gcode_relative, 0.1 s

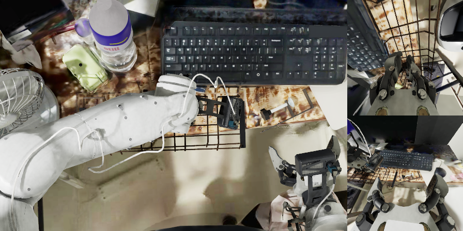R 354 -249 203, 95 13 -28, 14 -99 1, 120. L 445 -30 67, 12 -16 -98, -96 22 -16, 10. Camera 188 15 1287, 20 -1 -98, -4 -100 0

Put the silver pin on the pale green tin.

T2 G91 G1 X-2.2 Y-5.1 Z-5.8 A-0.3 B0.4 C1.0 S9.0
